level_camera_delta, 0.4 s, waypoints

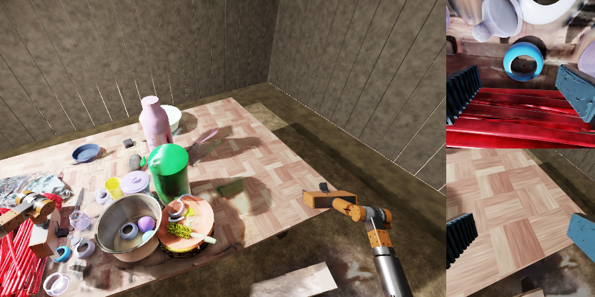R 397 755 539, 1 68 74, 100 -3 1, 88. L -631 820 343, -17 98 -7, 39 0 -92, 76. Base. Camera 885, 0 68 73, 100 0 0

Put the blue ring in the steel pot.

R500500500 L498534493501494500499 B500500500
